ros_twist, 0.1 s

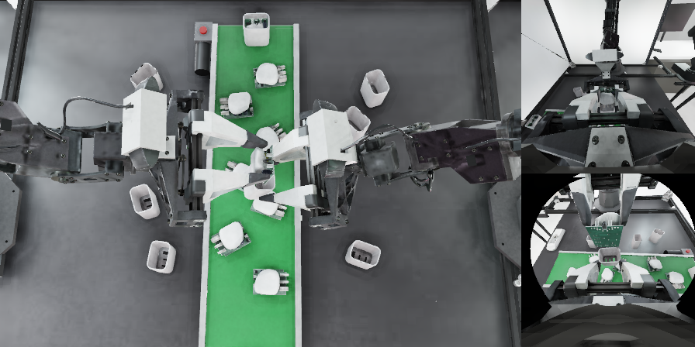R 31 -20 139, -6 87 -49, 100 6 0, 42. L 27 -11 241, 5 -96 -28, -100 -5 -1, 34. Camera -155 -24 817, 28 2 -96, 0 -100 -2

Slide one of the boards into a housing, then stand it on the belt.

right_twist: {linear: {x: -0.004, y: -0.004, z: -0.007}, angular: {x: 0.00, y: 0.02, z: -0.03}}
right_gripper: {position: 0.000}
left_twist: {linear: {x: 0.002, y: 0.000, z: 0.005}, angular: {x: 0.00, y: 0.00, z: 0.00}}
left_gripper: {position: 0.000}
